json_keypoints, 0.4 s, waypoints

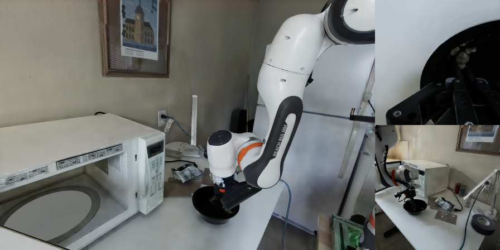R 423 -24 27, 1 -37 -93, 46 83 -33, 9. Camera 197 563 522, 58 -77 -27, -79 -61 6
{"arm": {"points": [421.9, 20.1, 138.8, 416.0, -36.3, 32.1, 429.2, -12.3, 22.6]}}

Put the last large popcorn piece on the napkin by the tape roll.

{"arm": {"points": [421.3, 23.1, 146.9, 412.5, -36.9, 41.4, 430.2, -4.1, 28.7]}}
